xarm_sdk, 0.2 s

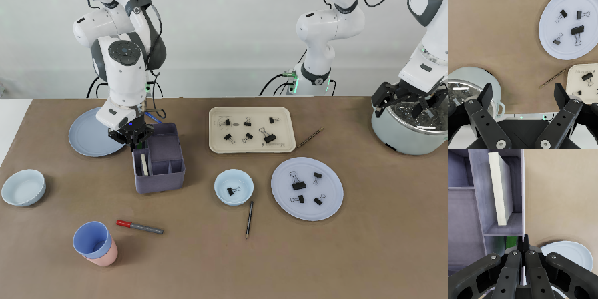R 473 -280 112, 3 -16 -99, 22 -96 16, 3. L 529 424 307, -6 3 -100, -7 -100 -3, 88. Camera 1041 -33 886, -58 3 -81, 3 100 2
right.set_servo_cartesian([472.9, -280.5, 112.3, 170.8, 0.3, 12.6])
right.set_gripper_position(31)
left.set_servo_cartesian([529.1, 423.5, 306.6, -178.3, 3.8, -4.1])
left.set_gripper_position(849)

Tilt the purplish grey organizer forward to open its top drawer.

right.set_servo_cartesian([470.2, -261.5, 132.3, 159.9, -0.3, 12.6])
right.set_gripper_position(1)
left.set_gripper_position(850)
